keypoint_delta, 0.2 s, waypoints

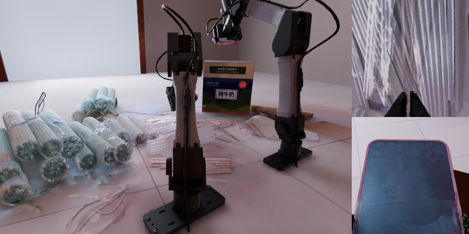R 237 -8 1088, -2 49 87, 100 -6 6, 80. L -9 288 906, -18 93 33, 41 37 -83, 6. Camera 383, 0 34 94, 100 0 0

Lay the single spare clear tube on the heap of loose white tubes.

R515505535573487516490497491 L492520513487491518490493507
